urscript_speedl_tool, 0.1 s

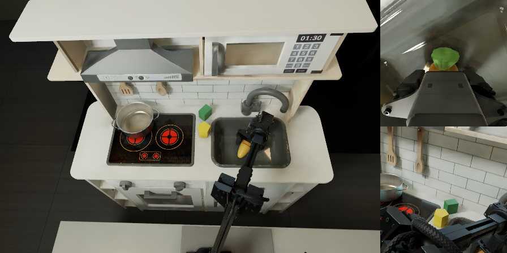R 139 777 363, -20 98 -5, 85 15 -50, 50. Camera 797, -6 87 49, 100 7 0

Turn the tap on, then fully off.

speedl(in_tool([0.006, 0.003, -0.030, -0.01, 0.05, 0.02]), a=5)
rq_move(1)
